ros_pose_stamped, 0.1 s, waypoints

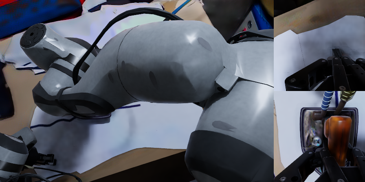R 478 89 129, -5 -14 -99, -95 30 0, 32. L 306 290 15, -16 -32 -93, 30 88 -36, 0. Camera 135 23 857, 37 -13 -92, -34 -94 0
right_pose: {position: {x: 0.4785, y: 0.0894, z: 0.1285}, orientation: {x: 0.591, y: -0.803, z: 0.043, w: 0.061}}
right_gripper: {position: 0.0317}
left_pose: {position: {x: 0.3065, y: 0.2897, z: 0.0152}, orientation: {x: -0.165, y: -0.969, z: 0.174, w: 0.054}}
left_gripper: {position: 0.0000}

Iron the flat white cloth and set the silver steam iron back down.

right_pose: {position: {x: 0.4610, y: 0.1476, z: 0.1319}, orientation: {x: 0.608, y: -0.791, z: 0.043, w: 0.055}}
right_gripper: {position: 0.0000}
left_pose: {position: {x: 0.3049, y: 0.2898, z: 0.0108}, orientation: {x: -0.166, y: -0.970, z: 0.169, w: 0.060}}
